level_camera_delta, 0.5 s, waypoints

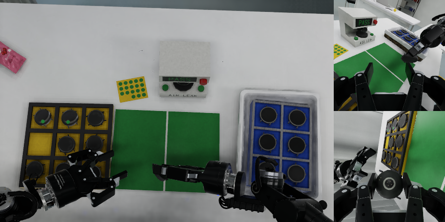R -13 981 146, -92 34 19, 37 92 16, 46. L -116 961 156, 84 31 45, 53 -31 -79, 64. Camera 1101, 0 96 28, 100 0 0

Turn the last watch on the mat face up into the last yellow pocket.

R530463494452528541482 L581472473515508459501
